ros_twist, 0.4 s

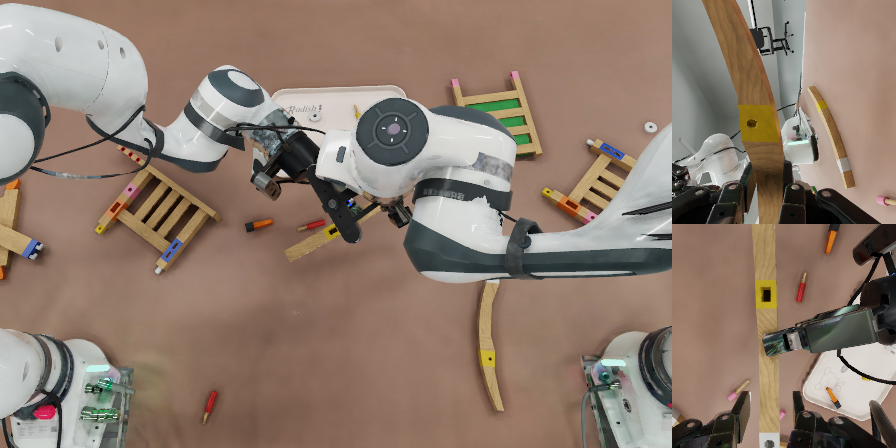R 264 -51 245, 24 -3 -97, 84 51 19, 37. L 260 -13 174, -70 -70 -15, 24 -3 -97, 22. Camera -82 7 1034, 35 2 -94, -1 -100 -2

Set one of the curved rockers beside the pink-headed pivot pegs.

right_twist: {linear: {x: -0.003, y: -0.001, z: -0.033}, angular: {x: -0.01, y: -0.03, z: 0.00}}
right_gripper: {position: 0.037}
left_twist: {linear: {x: 0.000, y: 0.000, z: 0.000}, angular: {x: 0.00, y: 0.00, z: 0.00}}
left_gripper: {position: 0.000}
